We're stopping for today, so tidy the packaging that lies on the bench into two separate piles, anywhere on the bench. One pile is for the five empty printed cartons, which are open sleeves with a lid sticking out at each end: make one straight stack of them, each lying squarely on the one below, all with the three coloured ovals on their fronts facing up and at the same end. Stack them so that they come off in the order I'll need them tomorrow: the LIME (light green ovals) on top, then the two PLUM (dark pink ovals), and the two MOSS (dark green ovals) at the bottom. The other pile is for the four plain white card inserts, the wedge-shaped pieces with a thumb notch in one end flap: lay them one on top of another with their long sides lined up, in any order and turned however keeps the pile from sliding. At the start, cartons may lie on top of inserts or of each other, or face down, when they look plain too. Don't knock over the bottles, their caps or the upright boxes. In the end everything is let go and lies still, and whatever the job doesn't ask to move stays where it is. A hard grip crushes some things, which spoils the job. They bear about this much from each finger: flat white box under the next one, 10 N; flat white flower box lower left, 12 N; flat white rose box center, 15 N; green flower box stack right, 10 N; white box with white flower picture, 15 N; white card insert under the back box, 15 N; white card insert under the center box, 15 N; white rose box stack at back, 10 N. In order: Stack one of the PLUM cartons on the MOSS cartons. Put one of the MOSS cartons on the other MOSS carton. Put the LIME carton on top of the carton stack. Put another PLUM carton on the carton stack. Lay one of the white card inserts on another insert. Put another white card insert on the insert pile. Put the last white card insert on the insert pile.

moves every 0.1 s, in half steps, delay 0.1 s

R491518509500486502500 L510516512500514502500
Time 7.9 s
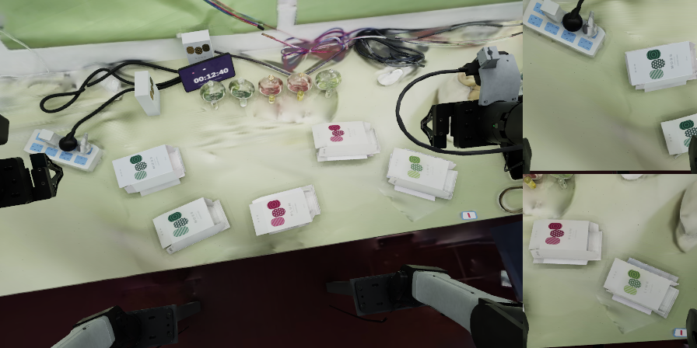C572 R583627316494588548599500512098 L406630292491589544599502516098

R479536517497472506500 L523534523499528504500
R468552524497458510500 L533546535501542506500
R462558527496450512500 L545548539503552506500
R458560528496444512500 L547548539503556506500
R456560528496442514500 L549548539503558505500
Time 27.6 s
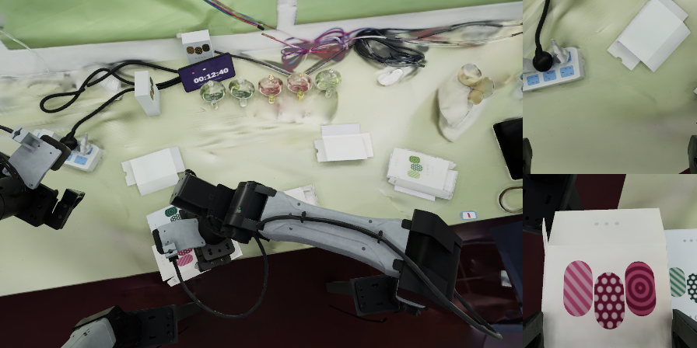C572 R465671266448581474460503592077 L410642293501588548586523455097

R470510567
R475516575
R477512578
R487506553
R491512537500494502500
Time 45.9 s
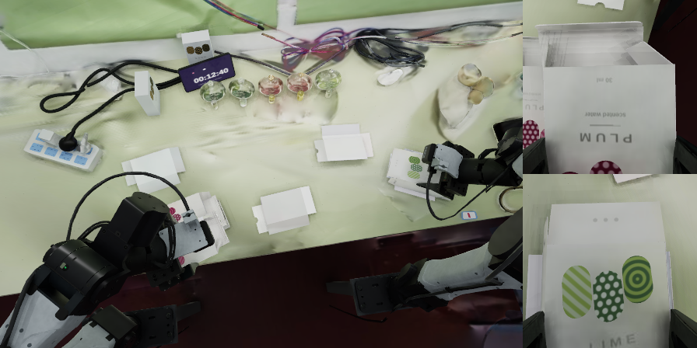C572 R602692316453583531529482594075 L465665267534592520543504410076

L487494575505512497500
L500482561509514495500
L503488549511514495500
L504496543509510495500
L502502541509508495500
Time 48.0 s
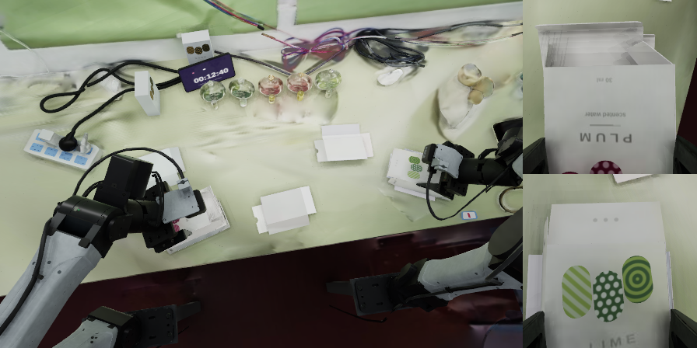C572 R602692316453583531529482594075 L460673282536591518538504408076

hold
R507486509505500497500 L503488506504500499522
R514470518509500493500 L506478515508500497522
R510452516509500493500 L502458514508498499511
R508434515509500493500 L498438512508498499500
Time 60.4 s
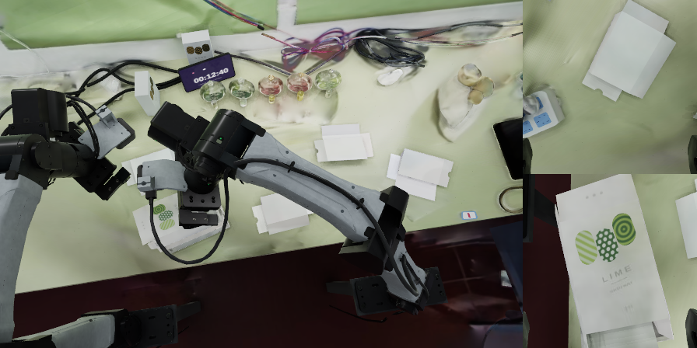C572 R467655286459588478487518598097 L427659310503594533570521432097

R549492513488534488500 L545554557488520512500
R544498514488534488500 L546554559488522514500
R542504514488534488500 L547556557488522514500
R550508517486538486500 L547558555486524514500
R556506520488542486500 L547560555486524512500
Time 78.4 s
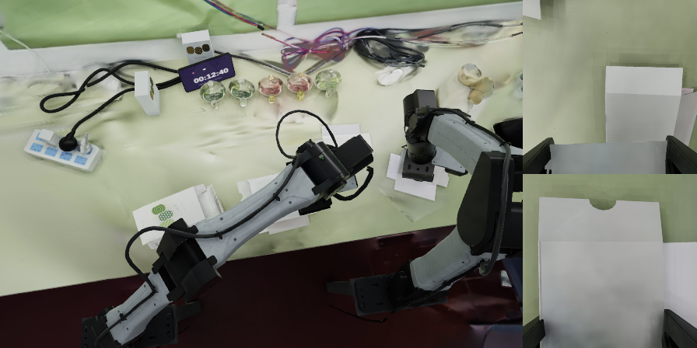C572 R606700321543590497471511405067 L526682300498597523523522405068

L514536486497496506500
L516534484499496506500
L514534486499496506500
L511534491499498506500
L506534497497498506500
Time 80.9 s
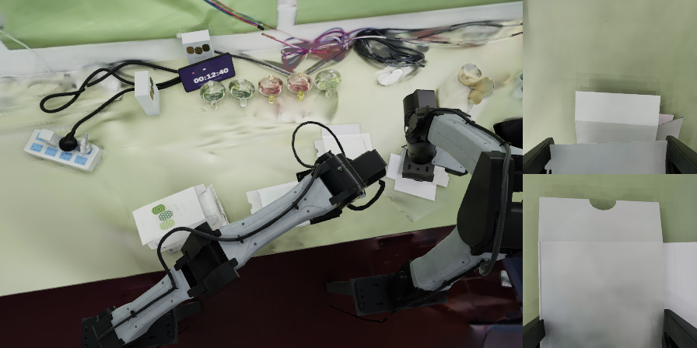C572 R606700321543590497471511405067 L531689296493598520525522405068

L504514501
L500518498
L498514498
L498512498
L497512495
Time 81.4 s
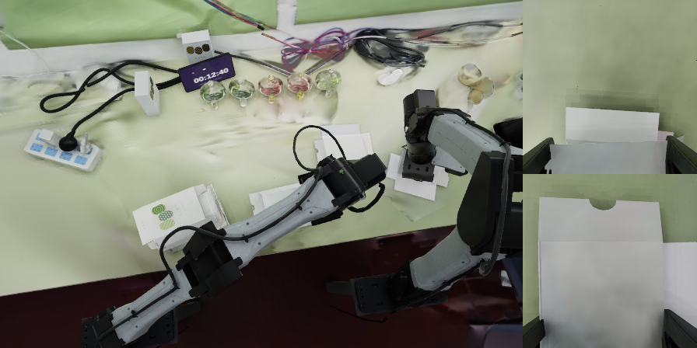C572 R606700321543590497471511405067 L532693297493598521525522406068

L497508495
L498494498
L500486498
L500484498
L500484498
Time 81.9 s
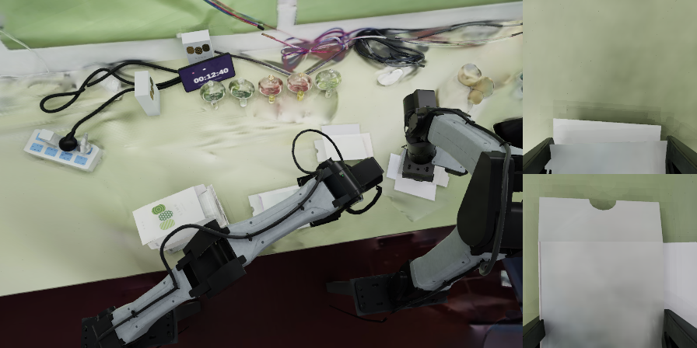C572 R606700321543590497471511405067 L532697296492598520525521405068

L500484498
L500484498
L500484498
L500484498
L500486498
L502486500
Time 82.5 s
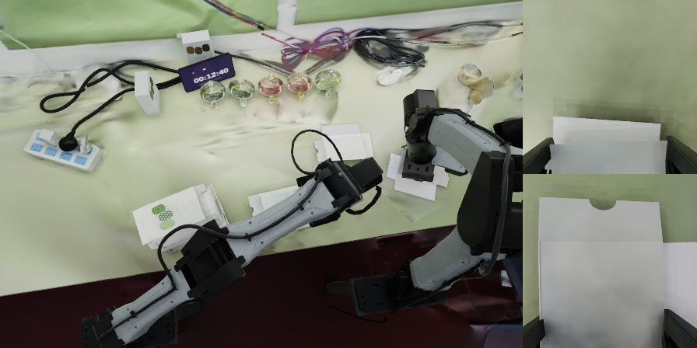C572 R606700321543590497471511405067 L532697296492598520525522406068

L504488501
L504488501
L504492501
L504494501
L504498501
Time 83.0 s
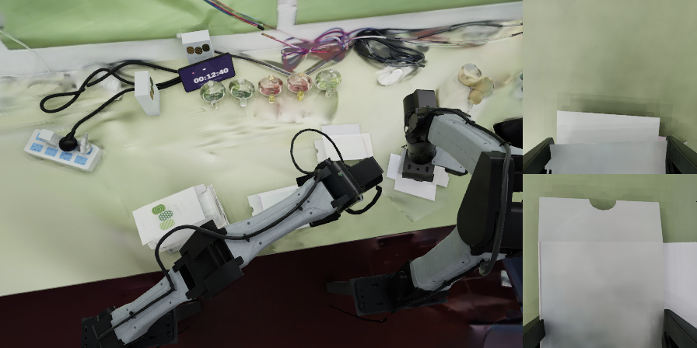C572 R606700321543590497471511405067 L532695296493598521525522406068

hold
hold
R500484512506500499500 L508492503503502496527
R501468524512500498500 L513484506503502492527
R501450522512498498500 L511462506505502493513
R500438512508498499500 L506442503505502493500
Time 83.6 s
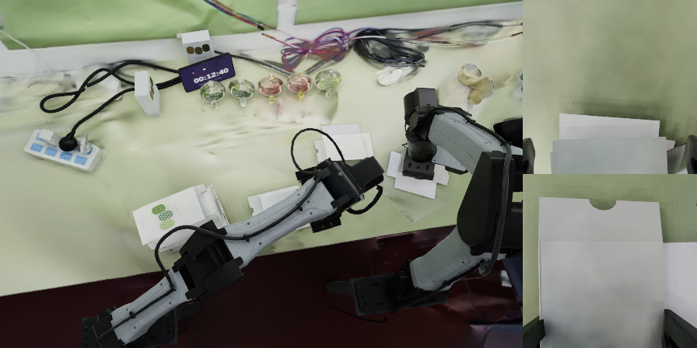C572 R606699322543590498471512405067 L532695297494597522525522406094

R498442502502492500500 L502422502508494489500
R495456503499484504500 L498410500510486485500
R494470499495480505500 L486404500515478482500
R490476497495478505500 L476404501517474480500
R490476499495480505500 L465416501516474484500
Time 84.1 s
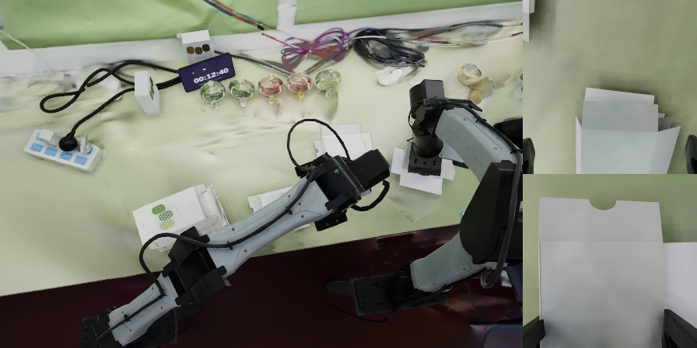C572 R606692322542591499476510403067 L533680296502596527533524409094

R484470496491470509500 L449448501514474488500
R479466493486460512500 L439480502512476490500
R471460494486452514500 L425496502509476493500
R466458495486448514500 L423494503511478493500
R460458498488444514500 L418494509511476493500
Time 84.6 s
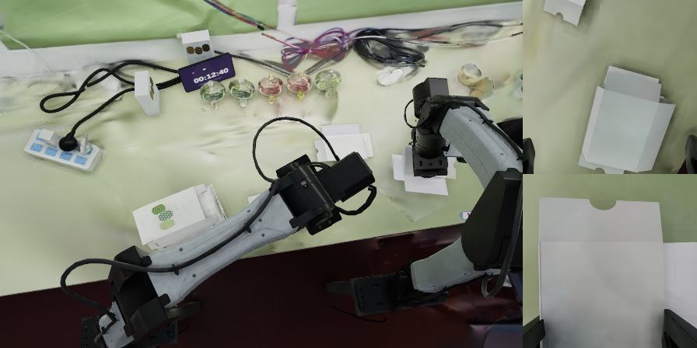C572 R603688319537593496494499400067 L525667294512592537548527416094

R455458502490442515500 L415496512511476493500
R453458502492442517500 L413502512511474493500
R453460502492442517500 L416504510511474493500
R454466500494446515500 L408504509511474493500
R456472500494452513500 L402502508513472492500
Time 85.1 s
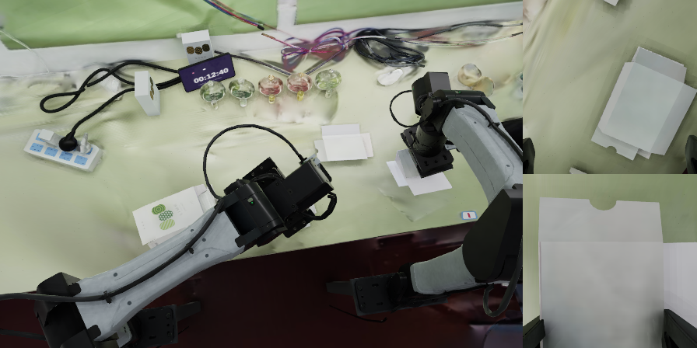C572 R596682318529596498526490404067 L512663293517587546561527426094

R458474498496456512500 L394502507513470492500
R460476500498458512500 L394502507513470494500
R460476498498458512500 L396504508510470497500
R460476496498458512500 L396506508508470499500
R458478498499458510500 L398506508508470501500
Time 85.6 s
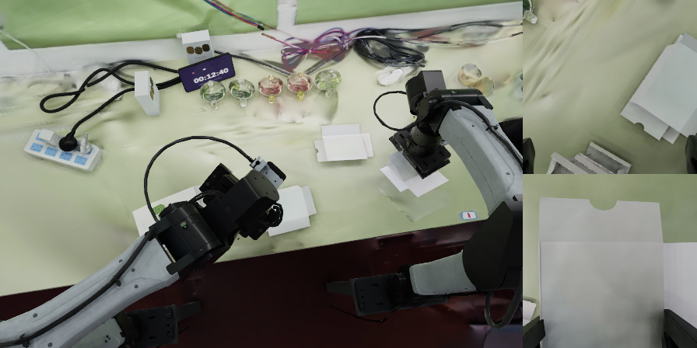C572 R589680317523597500550488414067 L494658293518580557575526439094

R458478498499458510500 L398504508506470501500
R458480498499460510500 L398504506506470503500
R460482496500460512500 L398506506501470506500
R458482496500460512500 L397510502499470508500
R458482494500458512500 L397512502497470510500
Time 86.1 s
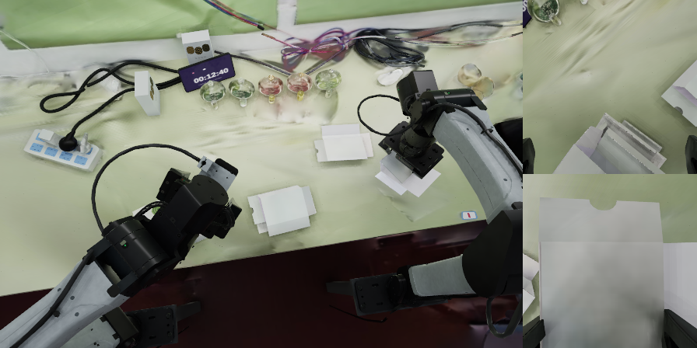C572 R583678317518598501568488428067 L476654293512576564585525454094

R457486492500458512500 L397512500492472511500
R457488492500458512500 L399510500490472513500
R457490490499458510500 L401510500490474515500
R457494488499458510500 L403506501488476512500
R458494486499458510500 L405502499486476512500
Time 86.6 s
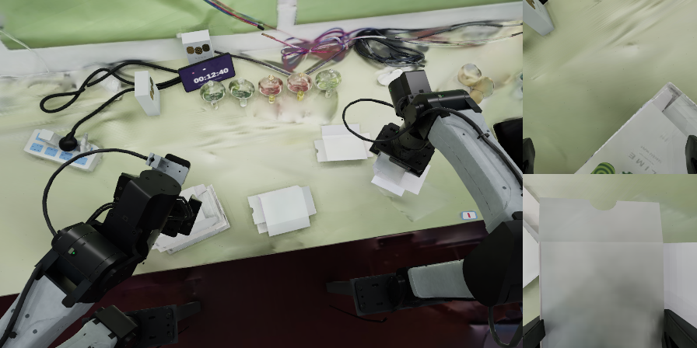C572 R577677316512599504584492446067 L456652292498578563592526471094

R458494484498460512500 L409498499484478510500
R458496482498460512500 L415490502485480508500
R458498482499458510500 L417482504487482504500
R458500480499458510500 L417482503485484504500
R454502479501454510500 L417482503486484502500
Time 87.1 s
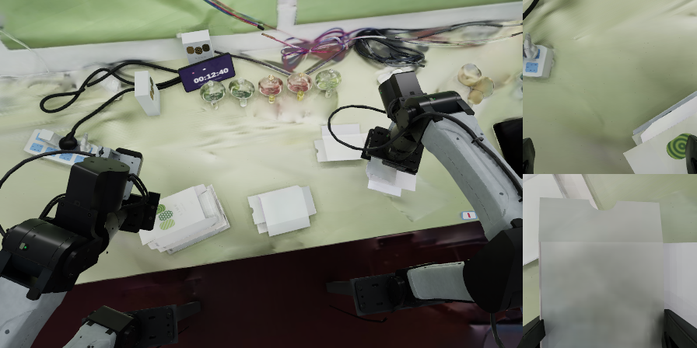C572 R570676315507600505594495466067 L436650290483583554595528487094

R450502481500450512500 L419484503486486500500
R460502482501460510500 L443492504488492500500
R458502482500456512500 L447498505486494500500
R452502479502452512500 L439500506484492498500
R444500478502444512500 L430498506486488498500
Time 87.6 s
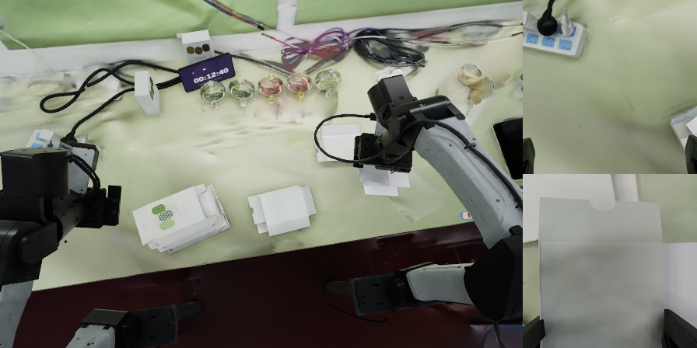C572 R563676314501600507600500493067 L419646289477586546596527499094

R443500478504442513500 L435496505488490496500
R443502478504442513500 L445498504489492494500
R443502476504442513500 L449498507491494495500
R443502476506440513500 L454502508491496495500
R445500476506440513500 L459504506493496495500
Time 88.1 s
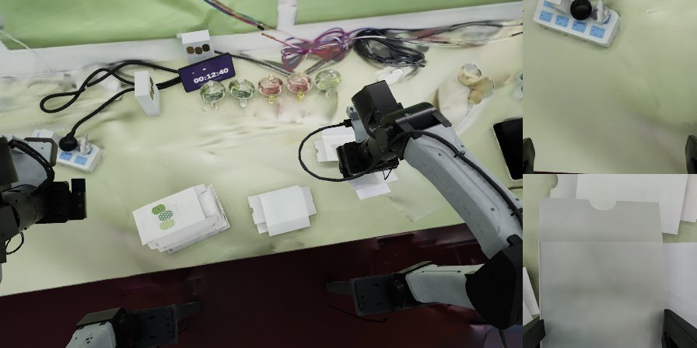C572 R553676312493599510596504527067 L407643288474587542596525509094

R445500474509440511500 L465504507492496497500
R443500476509440511500 L469504508492496497500
R443500474509440511500 L471504508492498497500
R445502474509440511500 L473508506492498497500
R445502472510442512500 L477508505494500497500
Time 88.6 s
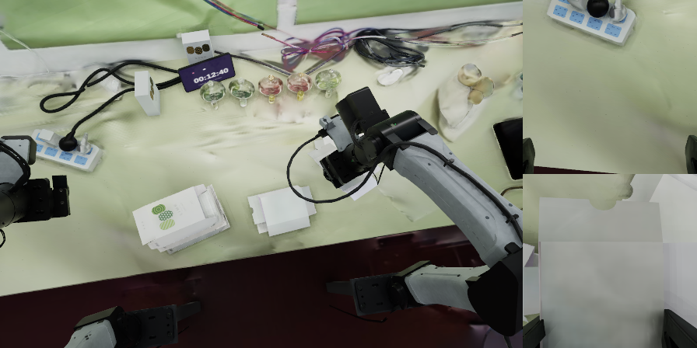C572 R544676311485598512583506556067 L402642288473587541596524513094

R445500472510442512500 L481508507494500497500
R445500472513442510500 L485508508494500497500
R445500472513440510500 L486508510494500497500
R448502470513440510500 L489508509494500497500
R448502470513442510500 L489508509494500497500
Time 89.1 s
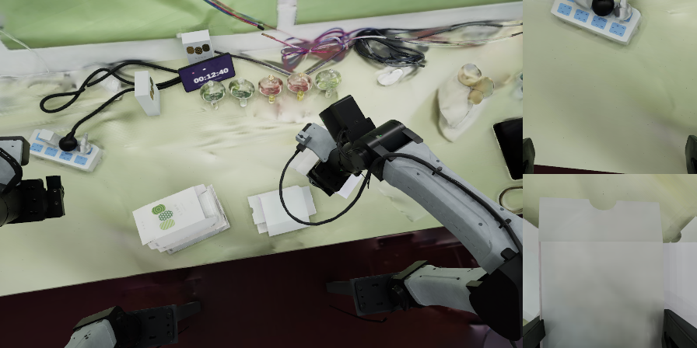C572 R534676309477596515560502580067 L400642288473587541596523514094

R448504470515442510500 L491508509494500497500
R448504470515442508500 L491508509494500497500
R465504473509456507500 L493510507494502497500
R467506473509460505500 L495506503
R469510475509462505500
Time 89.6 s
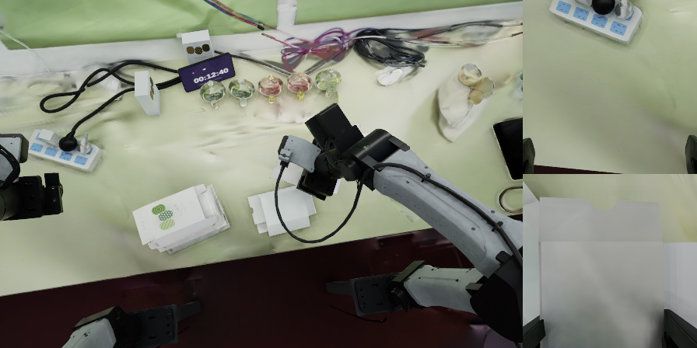C572 R526677308469594517533494594067 L399643289474589539597522514094

R465510473509462505500
R477510475505472505500
R481512475503474505500
R483516475503476505500
R479516477503474505500
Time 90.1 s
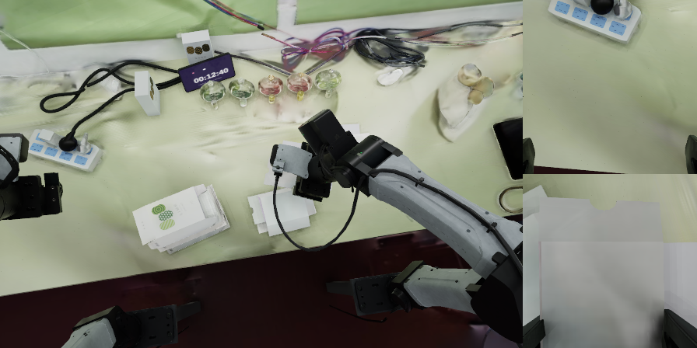C572 R521678307465592519517487598067 L399643289475589539597522513094

R479516475503472505500
R479518475503472505500
R485518476501478504500
R489516474498484502500
R493512477496488501500
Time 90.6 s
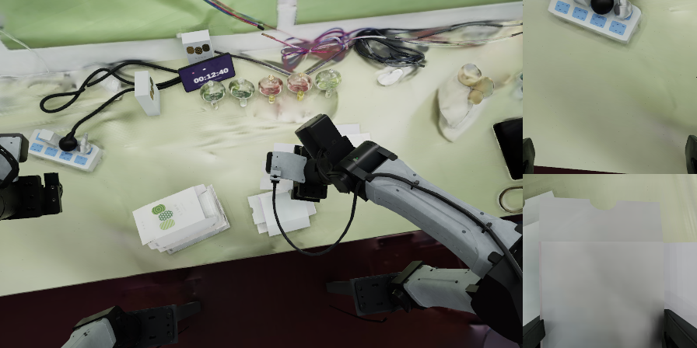C572 R519679307462590519507482598067 L399643289475589539597522513094

R493510479495490503500
R495510479495492503500
R495510479495492503500
R494506483496494501500
R495500491
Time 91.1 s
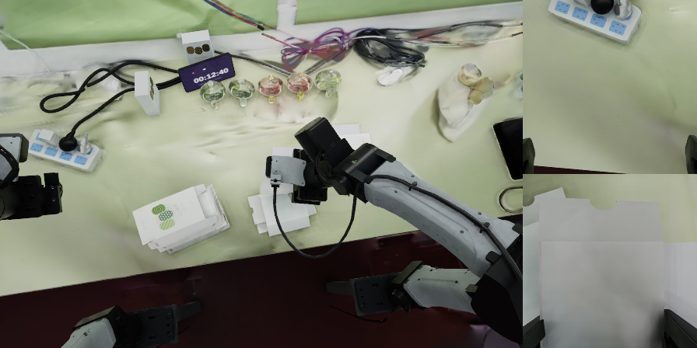C572 R519681305461591517505484599067 L399643289475589538597522513094

R497498495
hold
hold
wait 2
R499502476500490502500
R496506453500480502500
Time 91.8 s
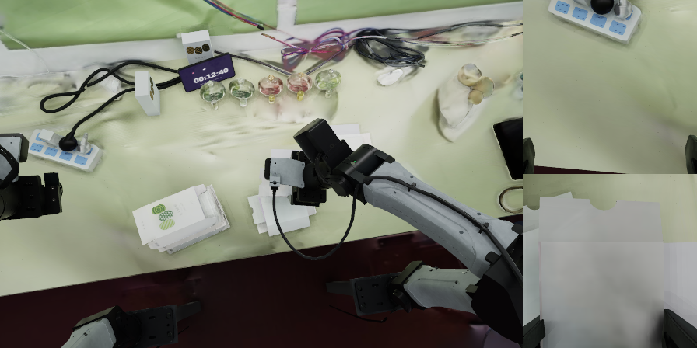C572 R518681304461591515503485599067 L399643289475589538597522513094

R491510432501470504500
R489508432501468504500
R493508436501470504500
R494514455501476504500
R495520467502482502500
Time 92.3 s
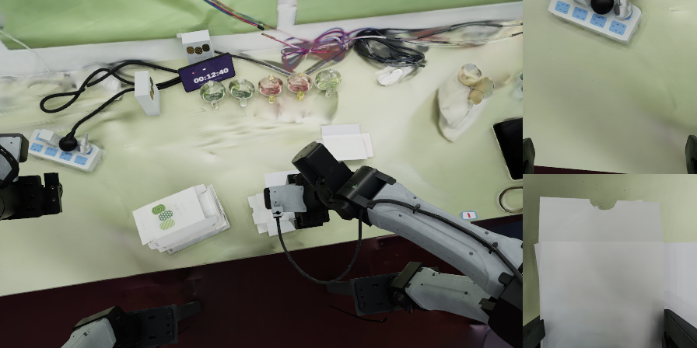C572 R517683291457590508485485598067 L399643289475589538597522513094

R495524475500486502500
R499522480500488500500
R500514488500492500500
R499512494
R498514500
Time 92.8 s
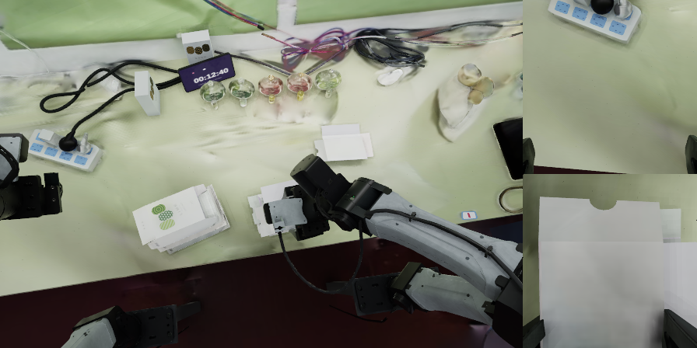C572 R517687286456590504477484596067 L399643289475589538597522513094

R498518500
R500522498
R502522498
R503520496
R502516498
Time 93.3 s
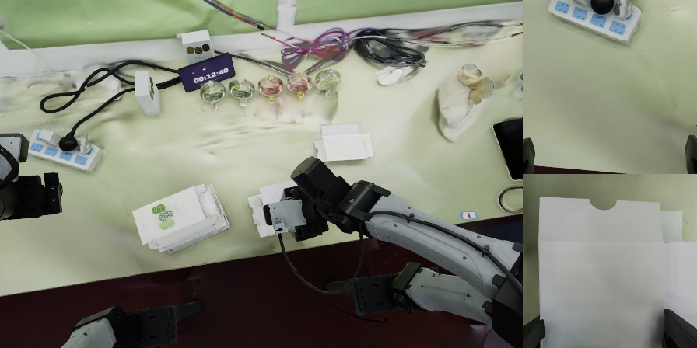C572 R516689286454589505477482596067 L399643289475589538597522513094

R500514498
R500514498
R500514498
R502514498
R502510498
R500506500
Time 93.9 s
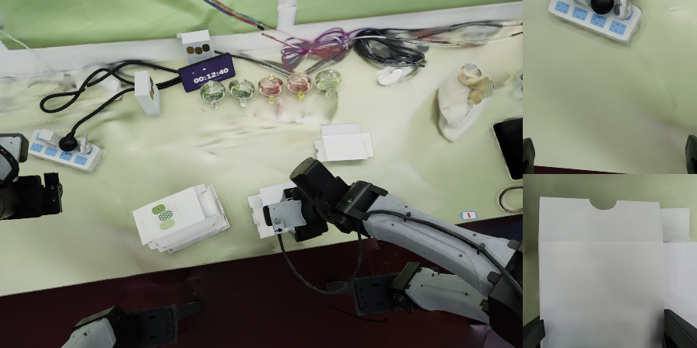C572 R516690286455589504476484596067 L399643289475589538597522513094

hold
hold
hold
hold
R493490507501500504527
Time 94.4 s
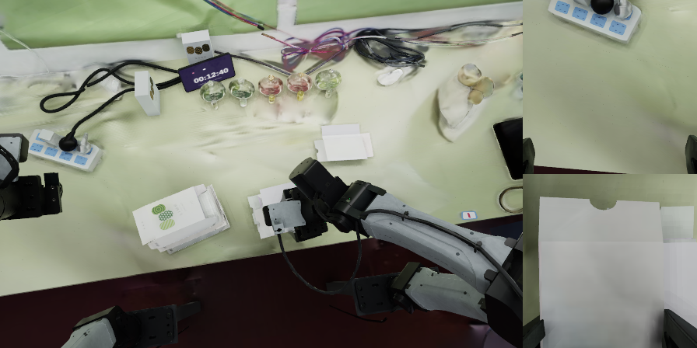C572 R516691286456590504476484596067 L399643289475589538597522513094

R486480514505500507527
R488460512505500505514
R490440511
R500422516502502502500
R507408523501504504500
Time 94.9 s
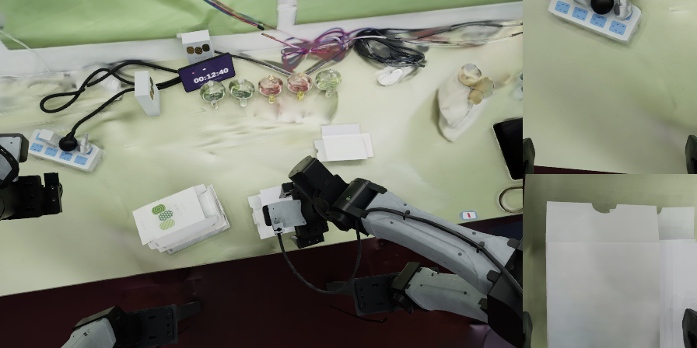C572 R517689285458591502476487596093 L399643289475589538597522513094

R520424547501506506500
R532442571501508508500
R540462578499506506500
R540474578497502504500
R542482579497500504500
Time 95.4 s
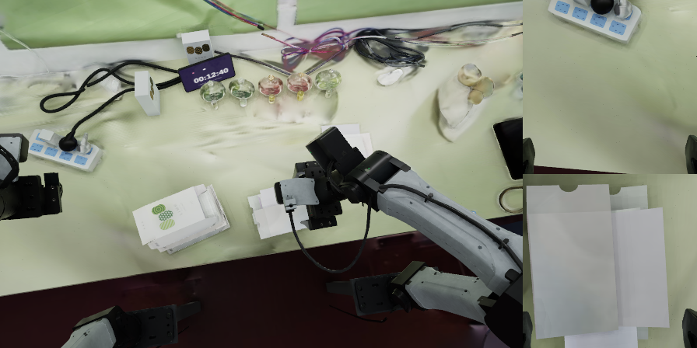C572 R524680294458591500481492598093 L399643289475589538597522513094

R542482579499500504500
R542480579499500504500
R541480580499500504500
R543482581499500504500
R545484581500500502500
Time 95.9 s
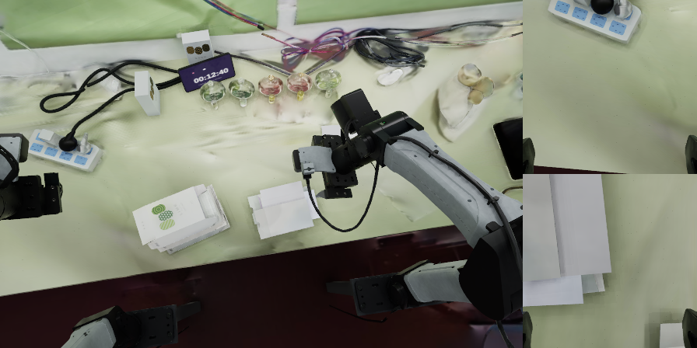C572 R533679309459591496486497599093 L399643289475589538597522513094

R547484581500500502500
R547484581500500502500
R549486580500502502500
R549488582498502502500
R549488580498502502500
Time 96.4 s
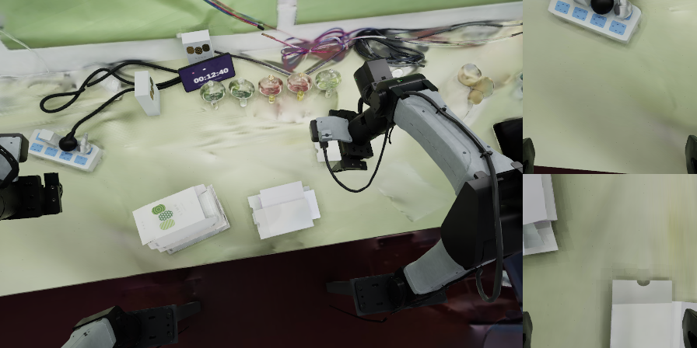C572 R543679323459591493488503599093 L399643289475589538597522513094

R552506576498504502500
R549520565498504500500
R545526551
R533528523498502500500
R524524503498502500500
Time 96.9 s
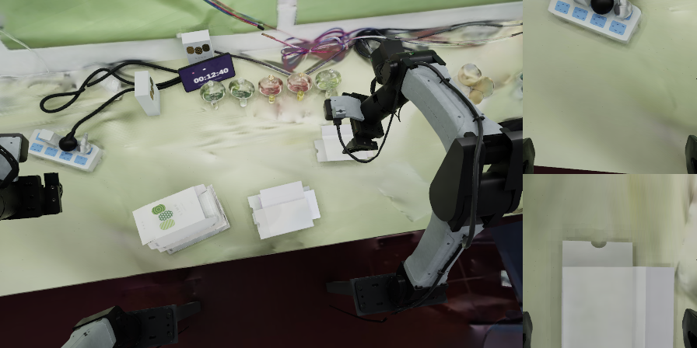C572 R551684335459591490491507599093 L399643289475589538597522513094

R519522493
R518524486496504499500
R518520488
R516512490
R515510492498504498500
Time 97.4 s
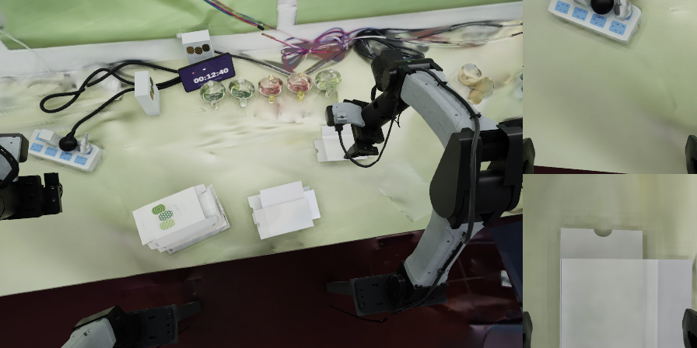C572 R553689334459591488492509599093 L399643289475589538597522513094

R515506492
R515506494
R517504494500506498500
R516496498
R516490502502506498500
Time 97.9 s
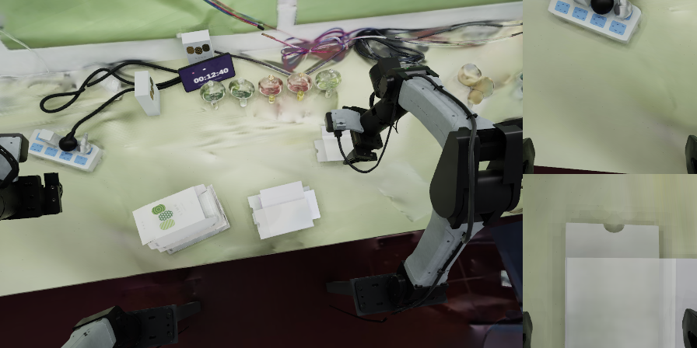C572 R553693331460590486492512599093 L399643289475589538597522513094

R514488504502506498500
R514488504
R514488504
R512490504
R508490503
R504490501
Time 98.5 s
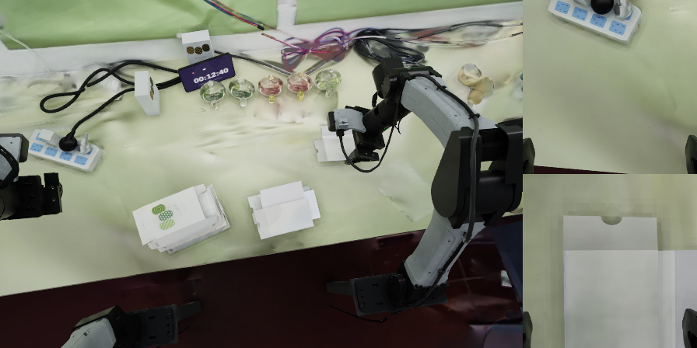C572 R554693332459590487494512599093 L399643289475589538597522513094

R502492500
R502496500
hold
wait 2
R500514500
R502524500500500502500
